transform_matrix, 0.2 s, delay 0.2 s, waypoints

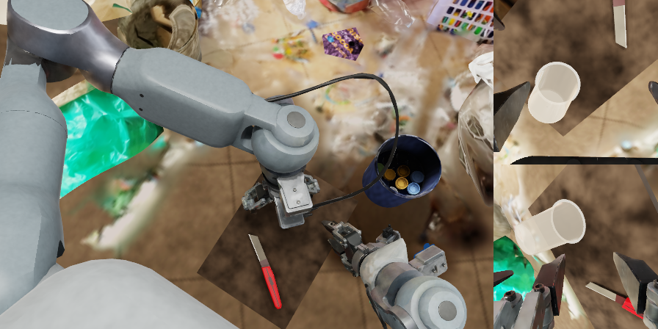R 329 -66 253, 23 56 -80, -42 -68 -60, 45. L 314 44 285, -9 -11 -99, -73 68 -1, 100. Camera 122 0 1187, 24 16 -96, 54 -84 0
right matrix: 0.880 -0.418 0.226 0.329 -0.468 -0.684 0.560 -0.066 -0.080 -0.598 -0.797 0.253; gripper: 0.045
left matrix: -0.674 -0.734 -0.088 0.314 -0.725 0.679 -0.111 0.044 0.141 -0.012 -0.990 0.285; gripper: 0.100

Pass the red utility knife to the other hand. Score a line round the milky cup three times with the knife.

right matrix: 0.926 -0.270 0.265 0.313 -0.375 -0.745 0.552 -0.066 0.049 -0.610 -0.791 0.250
left matrix: -0.691 -0.722 -0.047 0.348 -0.719 0.692 -0.056 0.044 0.073 -0.005 -0.997 0.282; gripper: 0.101
